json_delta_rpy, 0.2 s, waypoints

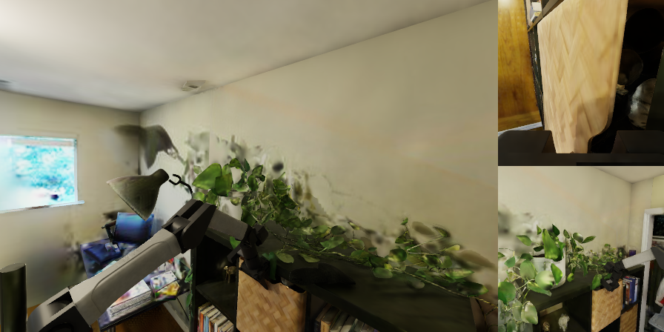R 606 -13 -89, 41 -1 -91, 91 0 41, 16. Camera 8 -454 417, 72 69 -6, 69 -72 4

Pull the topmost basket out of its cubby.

{"arm": {"position": {"x": -5.0, "y": 2.0, "z": 9.2}, "rotation": {"roll": 0.4, "pitch": 2.3, "yaw": 0.0}, "grip": 0.00}}
